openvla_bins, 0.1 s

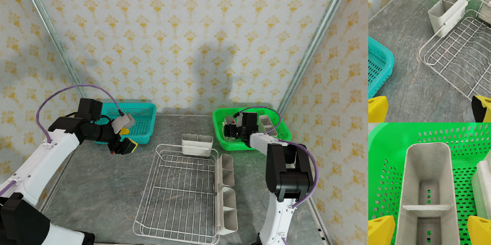R 258 38 952, -10 -11 99, 99 5 11, 69. L -210 62 716, 59 20 78, 56 59 -57, 76. Camera 810, 0 -70 -72

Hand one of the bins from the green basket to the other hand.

128 128 128 128 128 128 187 128 128 128 128 128 128 211
